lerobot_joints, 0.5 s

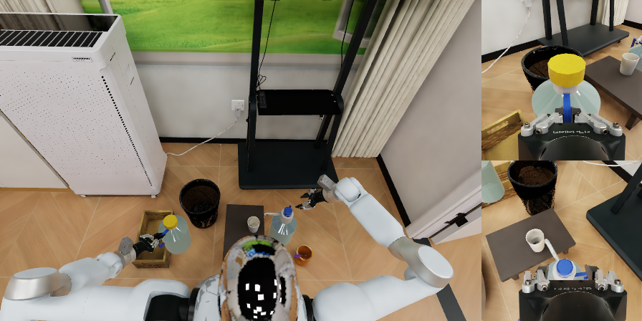R joints 4 24 -49 90 41 -34 -48, 532 -254 452, 25 47 -85, 88 -48 0, 61. L joints 77 4 18 -96 -69 -28 15, 382 404 344, 68 -46 -57, -56 -83 -1, 12. Camera -104 36 1549, 63 0 -78, 4 -100 2
{"right_j1.pos": 3.7, "right_j2.pos": 24.1, "right_j3.pos": -49.4, "right_j4.pos": 89.6, "right_j5.pos": 41.2, "right_j6.pos": -34.4, "right_j7.pos": -47.8, "right_grip.pos": 60, "left_j1.pos": 76.6, "left_j2.pos": 3.9, "left_j3.pos": 18.3, "left_j4.pos": -95.7, "left_j5.pos": -69.2, "left_j6.pos": -28.5, "left_j7.pos": 14.7, "left_grip.pos": 12}

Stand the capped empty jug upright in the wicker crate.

{"right_j1.pos": 3.7, "right_j2.pos": 24.1, "right_j3.pos": -49.4, "right_j4.pos": 89.6, "right_j5.pos": 41.2, "right_j6.pos": -34.4, "right_j7.pos": -47.8, "right_grip.pos": 60, "left_j1.pos": 75.9, "left_j2.pos": 7.6, "left_j3.pos": 22.0, "left_j4.pos": -103.5, "left_j5.pos": -91.2, "left_j6.pos": -29.4, "left_j7.pos": -9.2, "left_grip.pos": 0}
